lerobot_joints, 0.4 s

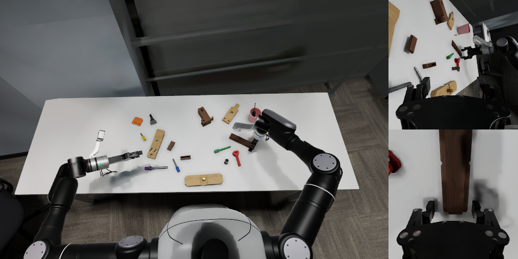R joints 92 39 -120 -69 50 48 45, 486 -290 24, -1 0 -100, 85 -52 -1, 53. L joints -23 84 37 -88 -111 58 -40, 400 295 204, 31 -88 -36, -14 -41 90, 65. Camera 59 29 1159, 43 0 -90, -5 -100 -2
{"right_j1.pos": 92.0, "right_j2.pos": 38.7, "right_j3.pos": -120.3, "right_j4.pos": -69.0, "right_j5.pos": 50.4, "right_j6.pos": 48.1, "right_j7.pos": 45.1, "right_grip.pos": 81, "left_j1.pos": -22.9, "left_j2.pos": 84.2, "left_j3.pos": 37.1, "left_j4.pos": -88.0, "left_j5.pos": -111.0, "left_j6.pos": 57.7, "left_j7.pos": -40.0, "left_grip.pos": 99}

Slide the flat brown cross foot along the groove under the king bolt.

{"right_j1.pos": 90.6, "right_j2.pos": 38.1, "right_j3.pos": -120.1, "right_j4.pos": -68.0, "right_j5.pos": 50.6, "right_j6.pos": 47.5, "right_j7.pos": 44.1, "right_grip.pos": 74, "left_j1.pos": -22.9, "left_j2.pos": 84.2, "left_j3.pos": 37.1, "left_j4.pos": -88.0, "left_j5.pos": -111.0, "left_j6.pos": 57.7, "left_j7.pos": -40.0, "left_grip.pos": 100}
